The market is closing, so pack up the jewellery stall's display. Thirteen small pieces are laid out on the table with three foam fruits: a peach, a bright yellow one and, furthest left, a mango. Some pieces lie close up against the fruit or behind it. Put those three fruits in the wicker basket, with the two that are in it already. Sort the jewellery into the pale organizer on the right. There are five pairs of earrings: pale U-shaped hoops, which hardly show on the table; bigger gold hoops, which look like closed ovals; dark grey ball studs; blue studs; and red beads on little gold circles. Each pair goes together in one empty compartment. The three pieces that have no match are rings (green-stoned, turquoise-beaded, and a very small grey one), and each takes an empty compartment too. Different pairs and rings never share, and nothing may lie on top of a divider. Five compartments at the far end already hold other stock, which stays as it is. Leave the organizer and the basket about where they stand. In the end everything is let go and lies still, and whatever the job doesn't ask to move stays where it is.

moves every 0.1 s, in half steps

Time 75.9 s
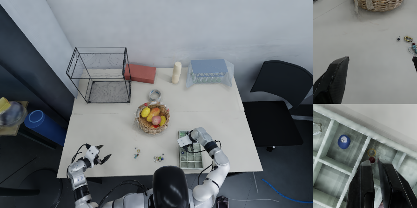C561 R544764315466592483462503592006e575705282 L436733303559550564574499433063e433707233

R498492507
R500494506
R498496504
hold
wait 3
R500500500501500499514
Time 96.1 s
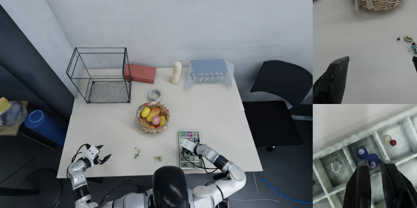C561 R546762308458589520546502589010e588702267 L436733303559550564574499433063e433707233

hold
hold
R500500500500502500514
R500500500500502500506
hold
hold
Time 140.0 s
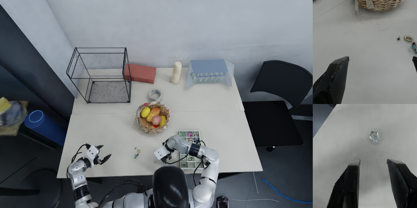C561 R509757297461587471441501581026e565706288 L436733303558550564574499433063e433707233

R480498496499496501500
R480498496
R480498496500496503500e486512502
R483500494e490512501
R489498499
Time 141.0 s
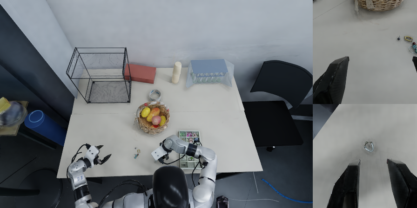C561 R505757296461587470440501580026e562708288 L436733303558550564574499433063e433707233

hold
hold
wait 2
R491514490499500501493
R484526485499500501493
R484528485
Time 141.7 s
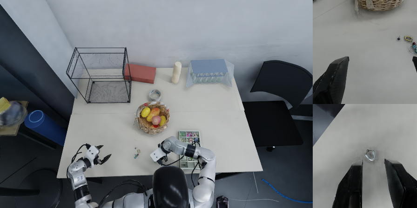C561 R502759294460586468439501579020e561710288 L436733303558550564574499433063e433707233

R492528494
R495526494
R496526496
R499520496
R499518499
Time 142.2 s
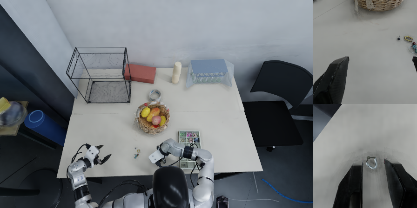C561 R501763293460586469440501580020e559712288 L436733303558550564574499433063e433707233

R500518500
R501518499
R503516500
R501516499
R501512499
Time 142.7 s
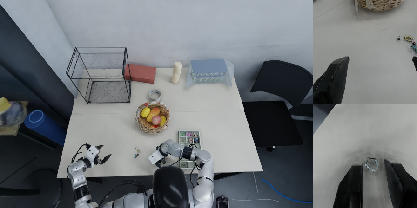C561 R500766293460586469440501580020e559714287 L436733303558550564574499433063e433707233

R501508499
R501504499
R503504500
R501504499
R501504499
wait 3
R501504499
R501504499
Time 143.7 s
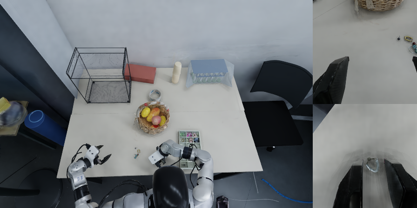C561 R500767292460586469439501580020e558714287 L436733303558550564574499433063e433707233

R503504500
R503504500
R503504500499500499480
R503504500500500497480
R506504497497500497489
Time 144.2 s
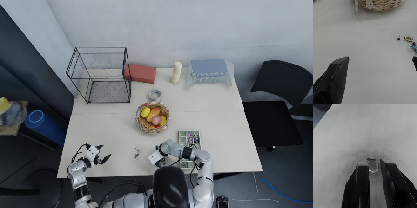C561 R500767293459586469439500579012e558714287 L436733303558550564574499433063e433707233

R504504499499502496489
R504504499499502496489
R506504497
R506504497
R503504497
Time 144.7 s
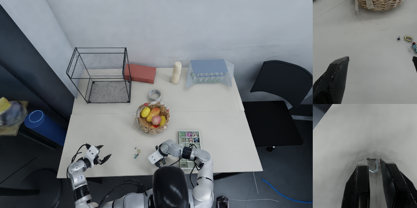C561 R500767293460586470440500580012e558713288 L436733303558550564574499433063e433707233

R506504497
R504504499
R506504497
R506504497
R506504497
R506472497
R509440498
R540418502
R566414507500502503490
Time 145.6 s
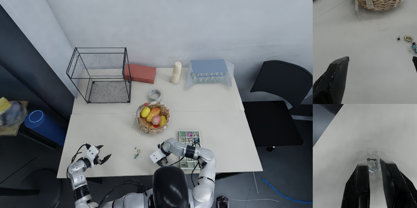C561 R506759294462588470441502581012e562709288 L436733303558550564574499433063e433707233

R580444505500502503490
R573468503500502503490
R569484502
R547490501
R548490505503500503490
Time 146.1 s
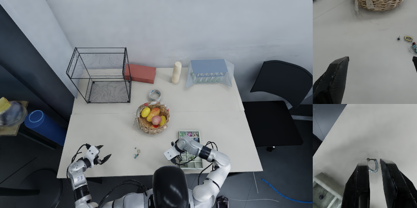C561 R522754295461588471443502582012e576703281 L436733303558550564574499433063e433707233

R558492507
R577494511503504500490
R551492508
R551496508501502501490
R555498510
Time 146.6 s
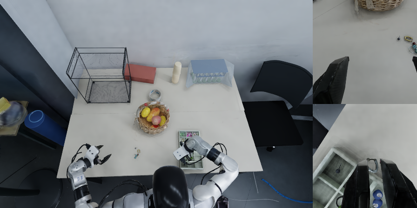C561 R535754296461588472445502583012e582701276 L436733303558550564574499433063e433707233

R563500513503504500490
R545498511
R529510508
R517518506
R513522505500502500490
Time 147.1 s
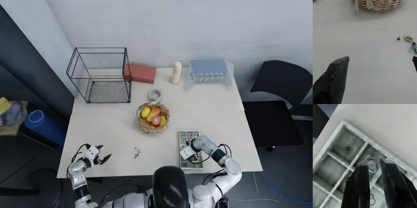C561 R543756297461588473445502584012e585701273 L436733303558550564574499433063e433707233

R510520502
R507518502
R504516502
R501516501
R501512501
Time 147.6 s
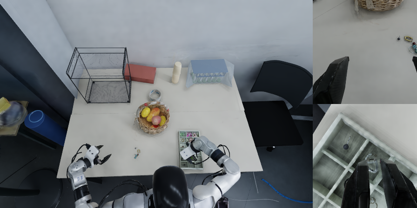C561 R543760297461588473446502584012e584703273 L436733303558550564574499433063e433707233

R501510501
R504510502
R504506502
R504502502
hold
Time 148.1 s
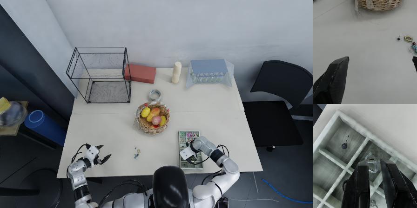C561 R543762298461588473446502584012e584704273 L436733303558550564574499433063e433707233

hold
R503500500500502500514
R503500500500502500506
hold
hold
hold
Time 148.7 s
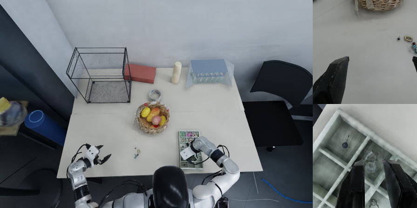C561 R543762298461588473446502584017e584704273 L436733303558550564574499433063e433707233

hold
hold
R494476500
R490452501501504501500
R461452508498512504509
R431466514497522508509
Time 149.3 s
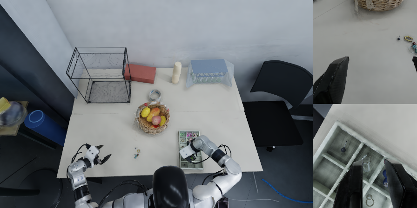C561 R542756298460588475449501586020e585701273 L436733303558550564574499433063e433707233

R430482512494522508506
R430492515497526508500
R424498518497528508500
R426500516498526507500
R427498521498528507500
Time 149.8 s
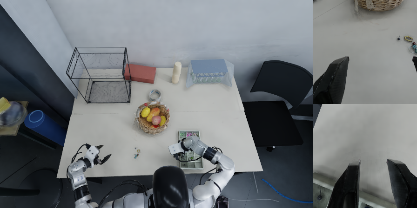C561 R525755301450584480466502594026e580704278 L436733303558550564574499433063e433707233

R423498522500528508500
R426498519500526508500
R427498521500526508500
R424498523501530510500
R430498524501528507500
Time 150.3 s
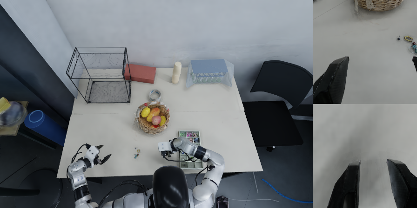C561 R509756304441580490486503599026e571709283 L436733303558550564574499433063e433707233

R431498525501530507500
R427498526502530509500
R427496524504526510500
R432500527504528507500
R432500524503528506500
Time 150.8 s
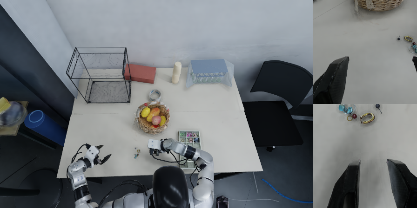C561 R491757308435576504509502600026e559716286 L436733303558550564574499433063e433707233

R434500520502526509500e438532497
R461500517501518504500e459524494
R467498517504514504500
R468494518506514503500
R464496511506512503500
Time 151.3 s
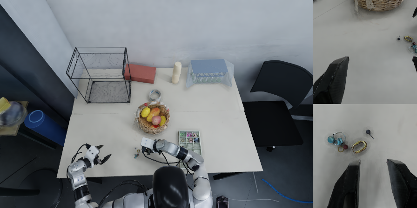C561 R482757311434574513522503597026e550721285 L436733303558550564574499433063e433707233

R468498510506510503500
R474498507504508502500
R476496506504506502500
R476496503503504503500
R477496505503504503500
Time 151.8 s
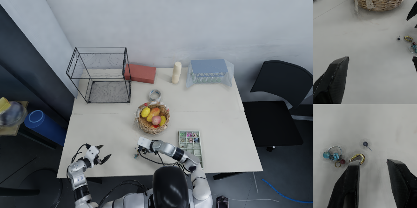C561 R478758312434573518529503596026e545722284 L436733303558550564574499433063e433707233

R477494505506504503500
R480492502506502503500
R484492501
R489494499
R490494498
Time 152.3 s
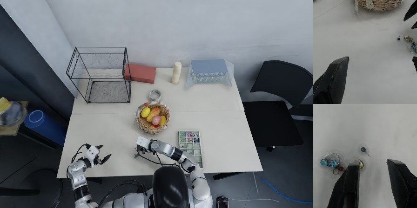C561 R476758313434573520532503595026e543722284 L436733303558550564574499433063e433707233

R489492497
R489492497
R492494497
R494494497
R496496498
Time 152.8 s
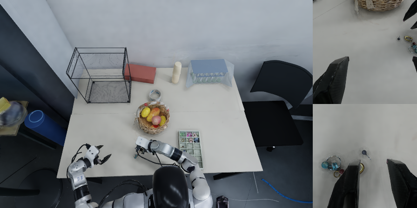C561 R475758313434572521531501595026e543722284 L436733303558550564574499433063e433707233

hold
hold
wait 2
R490514501500500500492
R480524502500500500492
R476530503500500500495
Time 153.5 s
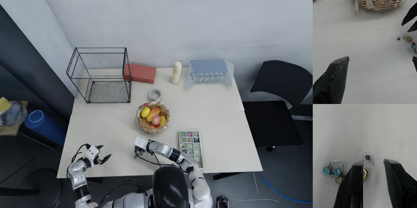C561 R472760313433571520530501595019e541722283 L436733303558550564574499433063e433707233

R483524505
R490522504
R496520504
R497520503
R497520500
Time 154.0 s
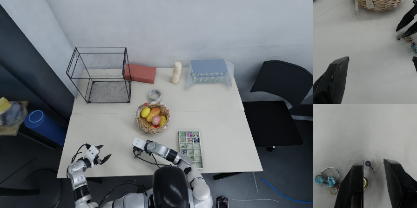C561 R470764314433571521531501595019e538723283 L436733303558550564574499433063e433707233

R499516499
R500518497
R503522497
R503518497
R503512497
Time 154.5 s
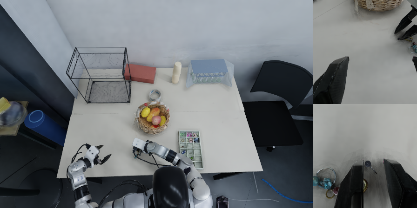C561 R470766314433571522531500595019e537723282 L436733303558550564574499433063e433707233

R502506496
R502506496
R502504496
R502504496
hold
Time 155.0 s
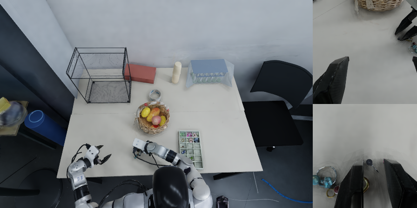C561 R470767314433571521531501595019e537724282 L436733303558550564574499433063e433707233

hold
hold
hold
R501500501499500499481
R501500501499500499481
R501500501500500500493
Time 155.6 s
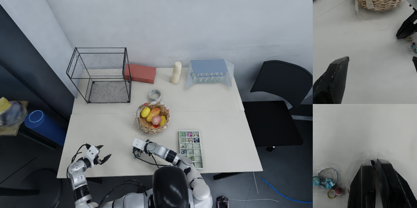C561 R469766314433571521530501595005e537723282 L436733303558550564574499433063e433707233

R503504500
R503504500
R503504500
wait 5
R504472499
R507440499
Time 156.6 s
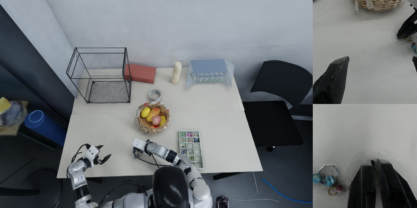C561 R471766313434573520531501595005e539724282 L436733303558550564574499433063e433707233

R535420487499500499496
R553406481
R568432471
R569462466501496501496
R564474469
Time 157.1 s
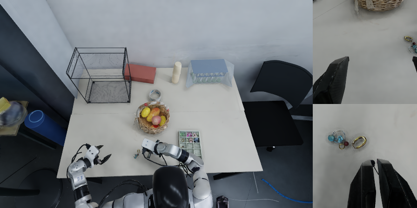C561 R486756309437575520531502595005e552724282 L436733303558550564574499433063e433707233

R564476472
R566476475504498504496
R568478476
R566478478504498504496
R566480478
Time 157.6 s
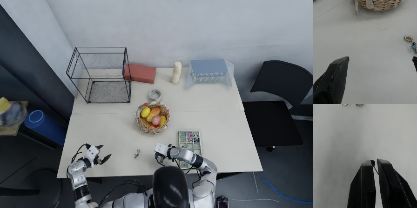C561 R504755303438576519532501595005e568724276 L436733303558550564574499433063e433707233

R565478476503498503496
R562478476504498504496
R565480479504498504496
R567480482505498506496e572454445
R566478483505498506496
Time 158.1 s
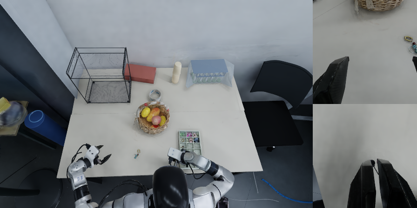C561 R522755296440578518532503595005e583718265 L436733303558550564574499433063e433707233

R563478483507496505496
R560478483507496505496
R560482489510496505496
R555484495510498505496
R547486501513498505496
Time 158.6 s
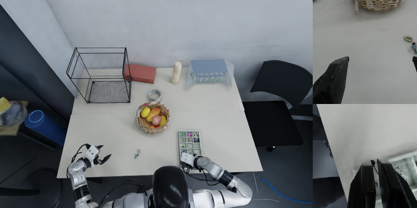C561 R536755289440579515532506595005e593706251 L436733303558550564574499433063e433707233

R532486509511498503496
R518496514513498502496
R508506515510498502496
R507516507507498502496
R507518505
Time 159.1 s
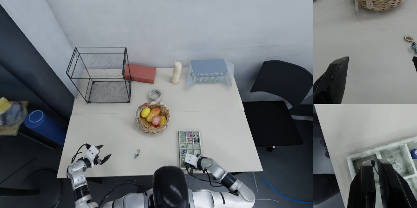C561 R541757290439577518531502595005e594704247 L436733303558550564574499433063e433707233

R504516504
R501514504
R498512504
R497510506
R498508507
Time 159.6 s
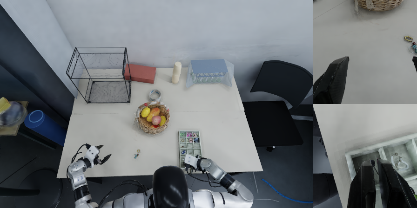C561 R541761289439577518531502595005e593707247 L436733303558550564574499433063e433707233

R500504506
R500500506
R500496506
R500496506
R501496507
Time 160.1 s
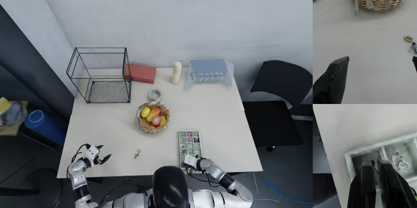C561 R541762289439577518531502595005e593707247 L436733303558550564574499433063e433707233

R501496507
R500496506
R500496506
R500496503
hold
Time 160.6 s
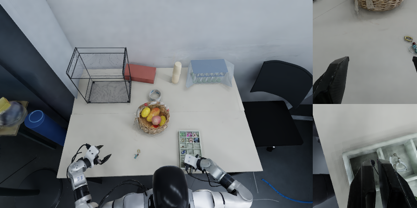C561 R541761290439577519531501595005e593707247 L436733303558550564574499433063e433707233

hold
hold
hold
R500502500499500499514
R500502500499500499506
hold
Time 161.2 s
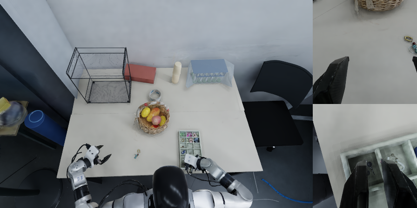C561 R541761290439577519531501595012e593707247 L436733303558550564574499433063e433707233

hold
hold
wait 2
R494476500
R489452502
R461452508500494500530
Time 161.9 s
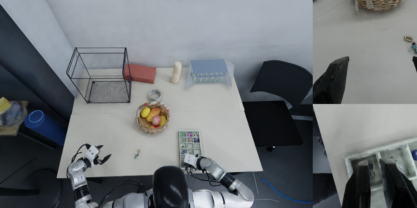C561 R540757291439577518530500596016e593706249 L436733303558550564574499433063e433707233

R436470513500490500530
R425488509497486500518
R432512494489488494500
R432518497490488492500
R431520501492488491500
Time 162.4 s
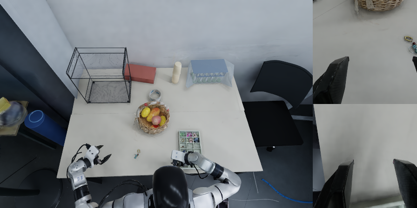C561 R522752294436576512518499598039e586714264 L436733303558550564574499433063e433707233

R457516501495492491500
R460518504495492491500
R449512509496490493500
R424508515499488496500
R457510512499494493500
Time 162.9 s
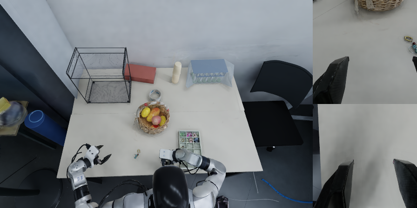C561 R508754295438578504509502600039e573719276 L436733303558550564574499433063e433707233

R456512511499494493500
R445508517502492493500
R421504518502486496500
R455508516500494494500
R454508515499492496500
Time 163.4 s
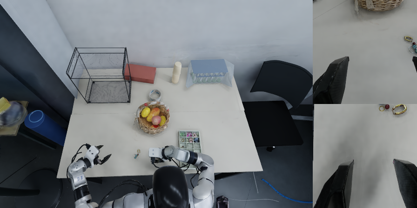C561 R496756296441581499502502600039e562719283 L436733303558550564574499433063e433707233

R440504517500490497500
R424500518503486497500
R450504516503492497500
R458504514501494499500
R461500514503494500500
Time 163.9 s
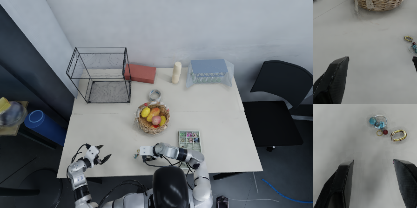C561 R484757299443582495494503600039e550717287 L436733303558550564574499433063e433707233

R457496512503492500500
R465496513503494500500
R473498511503496500500
R476496509
R478494509503496500500
